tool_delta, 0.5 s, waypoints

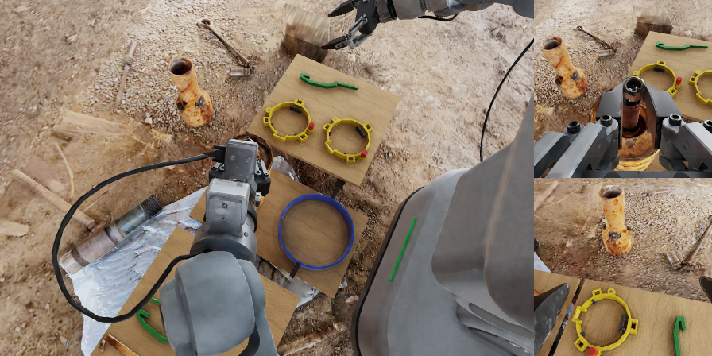R 135 522 573, -78 60 18, 23 1 97, 101. L -35 473 250, 6 50 86, 99 6 -11, 17. Camera 917, 0 93 37, 100 0 0

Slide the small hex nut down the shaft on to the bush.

L504499513500500500483
